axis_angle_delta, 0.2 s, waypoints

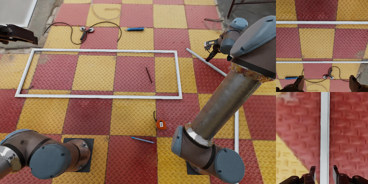R 668 -520 48, 0 0 -100, -76 65 0, 36. L 373 390 527, 46 2 -89, -1 100 2, 88. Camera 86 12 854, 35 0 -94, 2 -100 1

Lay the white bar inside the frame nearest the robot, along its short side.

right position: -0.1 0.1 -2.2; gripper: 3.6
